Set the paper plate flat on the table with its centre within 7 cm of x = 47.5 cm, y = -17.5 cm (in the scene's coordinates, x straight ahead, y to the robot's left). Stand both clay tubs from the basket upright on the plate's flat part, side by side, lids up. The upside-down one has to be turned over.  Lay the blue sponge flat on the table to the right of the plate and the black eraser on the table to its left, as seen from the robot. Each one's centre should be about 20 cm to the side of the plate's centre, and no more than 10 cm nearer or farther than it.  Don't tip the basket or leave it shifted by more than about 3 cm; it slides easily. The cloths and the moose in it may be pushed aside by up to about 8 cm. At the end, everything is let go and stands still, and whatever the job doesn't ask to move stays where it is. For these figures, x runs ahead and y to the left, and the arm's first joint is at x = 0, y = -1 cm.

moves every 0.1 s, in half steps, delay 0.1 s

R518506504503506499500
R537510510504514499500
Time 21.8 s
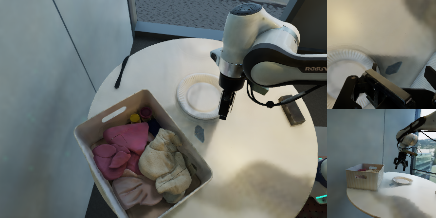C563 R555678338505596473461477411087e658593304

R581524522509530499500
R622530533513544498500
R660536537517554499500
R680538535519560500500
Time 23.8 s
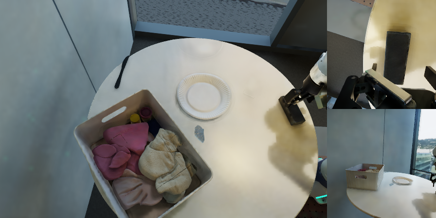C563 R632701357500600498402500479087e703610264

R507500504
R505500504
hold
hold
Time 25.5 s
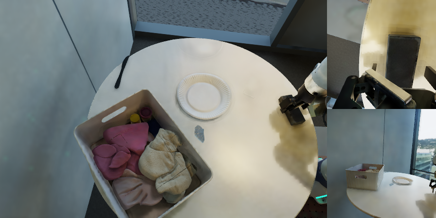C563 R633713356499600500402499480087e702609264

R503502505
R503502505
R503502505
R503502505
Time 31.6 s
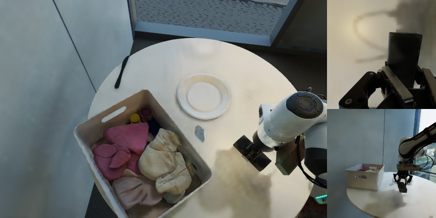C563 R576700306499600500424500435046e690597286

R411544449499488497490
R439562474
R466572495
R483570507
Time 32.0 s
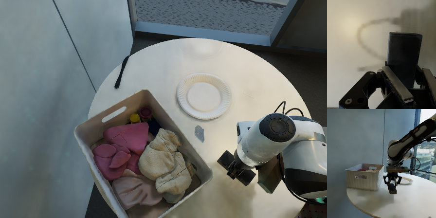C563 R564706296501600500431500428046e674593290

R490548512
R498526514503506505490
R500510515503504505490
R501502515504504506490
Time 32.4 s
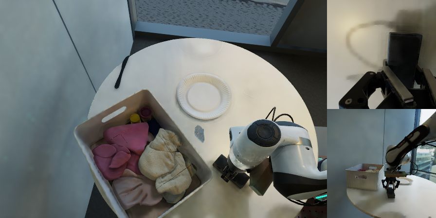C563 R562713295502600498431501428046e667592292

R504502514504504506490
R504502514504504506490
R506500514503504503490
R508500513
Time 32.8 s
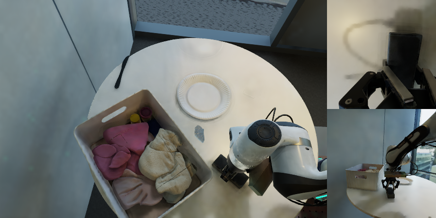C563 R561713295501600499430500428046e667592292

R508498513
R506498513
R505498510
R502500507
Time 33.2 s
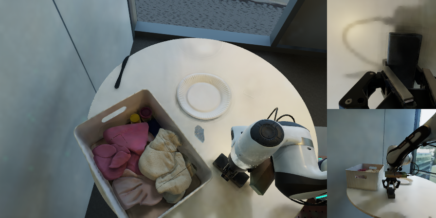C563 R562713296500600499429500429046e668592291

hold
hold
hold
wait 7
R496498499500500500526
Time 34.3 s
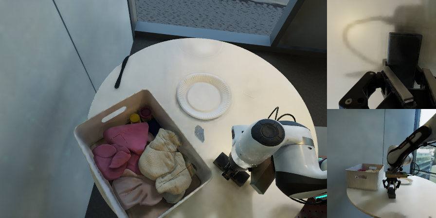C563 R562713297500600500429500429046e668592291

R496498499500500500526
R496498499500500500526
R498500499500500500518
R498500499500500500509
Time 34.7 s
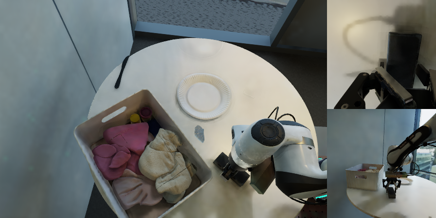C563 R562713297500600500429500429072e668592291

hold
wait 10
R501472498
R501446498
R503410522494500504460
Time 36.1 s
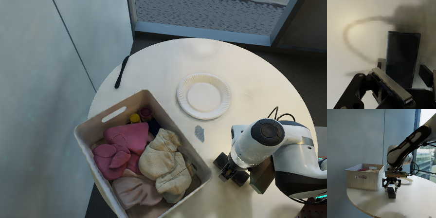C563 R561712297500600500429500429072e669592291

R511382545491500508460
R516400593480496517460
R524430627471494524469
R528464650463492530480
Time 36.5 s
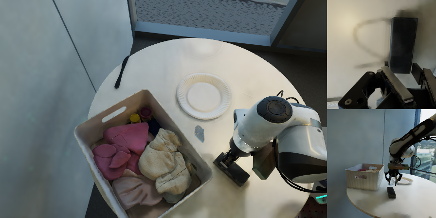C563 R559699307495600496428494430043e674593292

R530486657461492531490
R524494655461490536500
R514494652463490536500
R506492653465492537500
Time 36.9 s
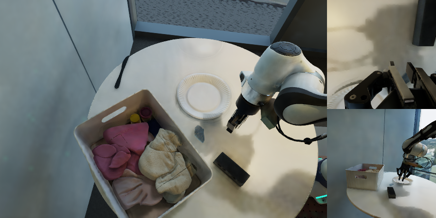C563 R564696333481596478432471433027e678594298

R496490656465492537500
R493490659463490536500
R489488665464490535500
R486490670464488535500
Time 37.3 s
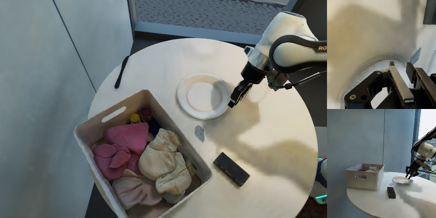C563 R567695357465585461440448440027e671593306

R480490672466488535500
R478494680468488536500
R478500686470488535500
R478540661476488530500
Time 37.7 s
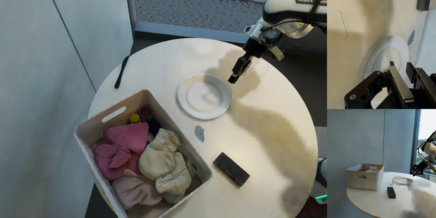C563 R569691381452569446452427451027e648597318

R479576632481488526500
R478592581488488517500
R476586543494490513500
R475546519498492512500
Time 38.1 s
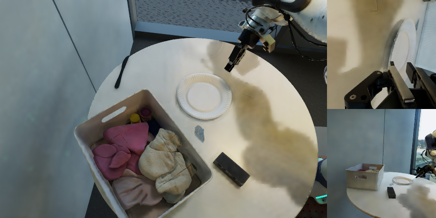C563 R569702399448559438458419458027e628611335

R475506511500496513500
R479480508500498515500
R483470507500500515500
R486472506500500515500
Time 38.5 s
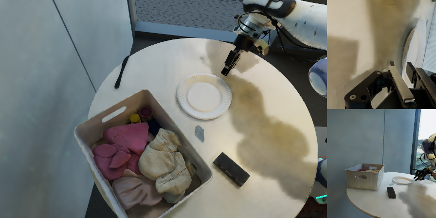C563 R568709400451559437459420457027e624616339

R486476504498500514500
R489480503498500512500
R493488502499500508500
R496494499
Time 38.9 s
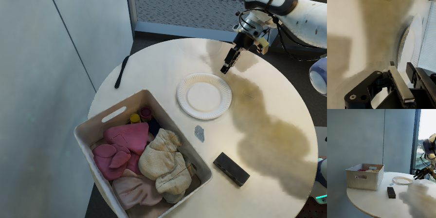C563 R567706401448557436463418457027e624616339

R497496497
R497498497
R499498497
hold
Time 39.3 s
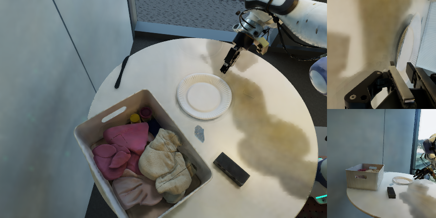C563 R566706401447556436464417457027e625616340

hold
hold
hold
hold
hold
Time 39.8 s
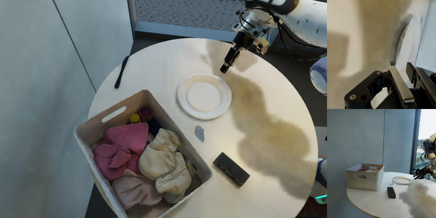C563 R566705401447556436464417457027e625616340

hold
R491514489
R480524479
R471528472
R466528468
R466524468
R468518469
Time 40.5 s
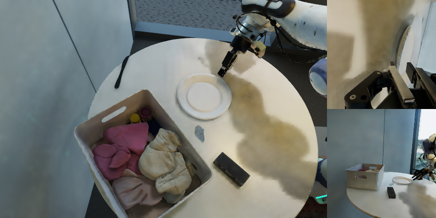C563 R563708397448555435464417458027e624616339

R476510478
R485504487
R491502495
R494502498
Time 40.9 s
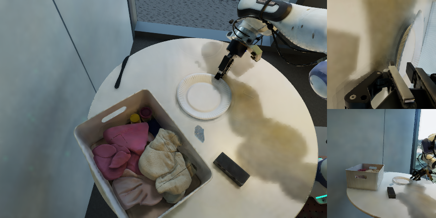C563 R560710394448556435465417457027e623616337

R494502498
R494502498
R495502496
hold
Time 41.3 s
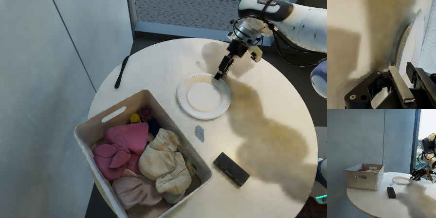C563 R560710394447556436464417457027e623615336

hold
hold
hold
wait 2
R501500503500500500473
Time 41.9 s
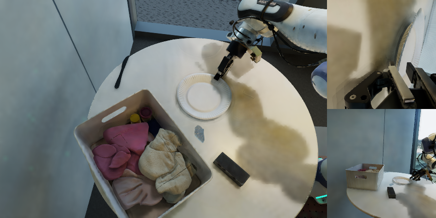C563 R559710393447556436464417457027e623615336

R501500503500500500473
R501500503500500500476
R501500503500500500486
R501500503500500500493
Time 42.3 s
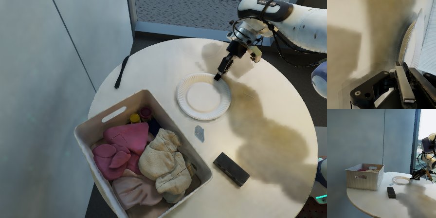C563 R559710393447556436464417457007e623615336

R503502503500500500493
R503502503500500500493
R503502503
R503502503
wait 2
R502472501494500504493
R502442501489500507493
R500420500486500510493
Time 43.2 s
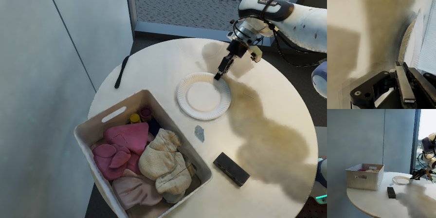C563 R560709394446555436465416458007e624615336

R500410500486498512494
R498430499489498509494
R495454496492498506494
R493474496495498503495
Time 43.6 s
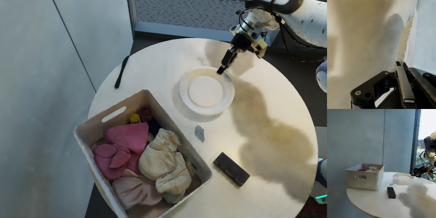C563 R561699394443549434468413463006e626613337

R492484493
R492488493
R492488493
R491490495
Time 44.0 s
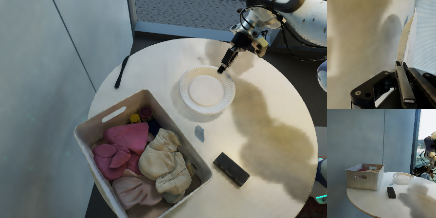C563 R560698394443548433469412463006e627613337

R494492498
R498494499
hold
hold
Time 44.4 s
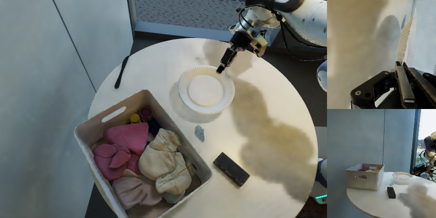C563 R559697393444547432469412464006e627613337

hold
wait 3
R507502473500498500495
R515504446500496500495
R529506398500490500495
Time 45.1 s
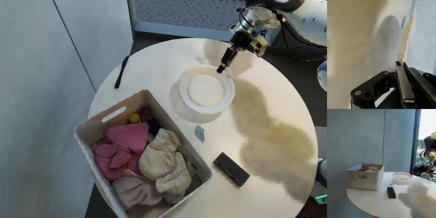C563 R560697393443547432470412465006e627613336

R543510358502486501495
R544520355506486500495
R544528363508488501495
R536544400513492498495
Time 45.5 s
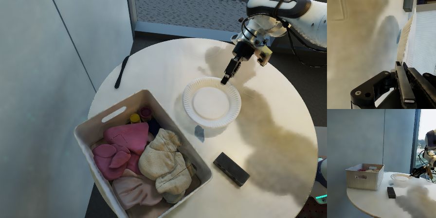C563 R563698377448546428471411465006e631607330

R530560434516496497495
R524570464518496495495
R519574479517496493495
R517556487514496494495
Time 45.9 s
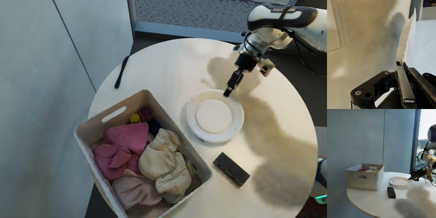C563 R565704368450550429469413461006e635603325

R514538490511496497495
R513526494511494499495
R514522496511496499495
R514522496509496499495
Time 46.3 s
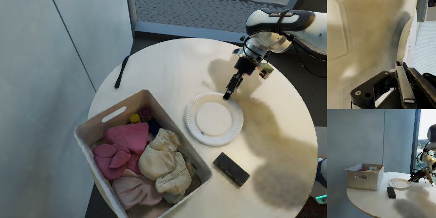C563 R565707368450551430468414460006e634603325

R514522496509496499495
R512520495509496499495
R512518495507496498494
R510514495505496497494
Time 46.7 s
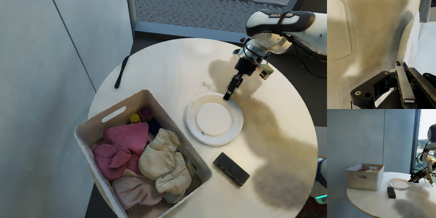C563 R566709368450553431469415457006e635603324

R509510497
R506506500
R504504501
R503504503
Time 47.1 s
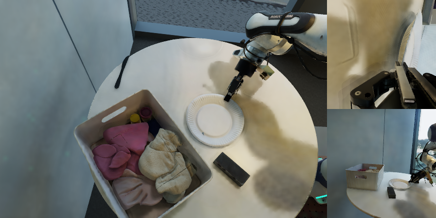C563 R567710367452554431469416456007e635602324

R501504503
R501502503
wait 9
R499502502500500500517
R499502502500500500517
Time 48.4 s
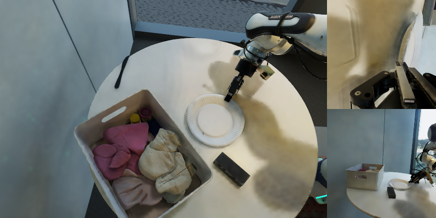C563 R567710367452555431469416455007e635602324

R499500502500500500517
R492490498496502501507
R494496500
R494496500
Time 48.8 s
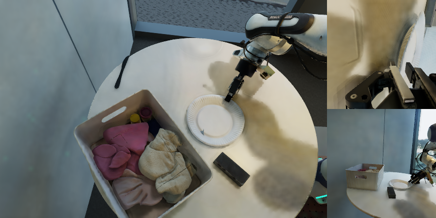C563 R568711367453555431469417454024e635602324

R494496500
R494496500
R494496500
R494496500
R494496500
R494496500
R496496501
R496496501
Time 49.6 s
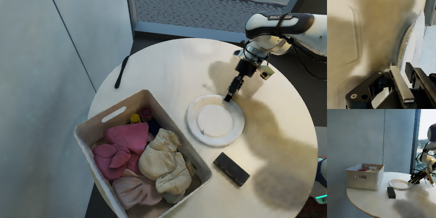C563 R568711367453555431468417455024e635602324

R498496499
R498496499
R498496499
R500496500
R500496500
R500496500
R500496500
R500496500
R500496500
hold
R513486519
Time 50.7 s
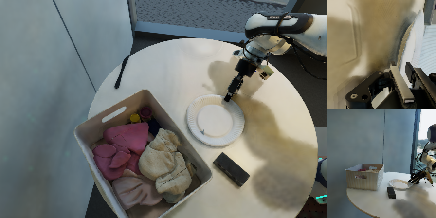C563 R567711367452555431468416456024e634603324

R528478538
R519460544505506497521
R512450542509512492521
R464430507516526482518
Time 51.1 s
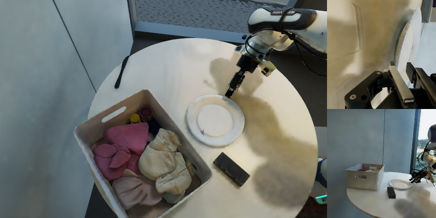C563 R568707372450554432468416456032e636602324

R423410473523536474508
R390392444531546470500
R377380419533550471500
R379378411533552471500
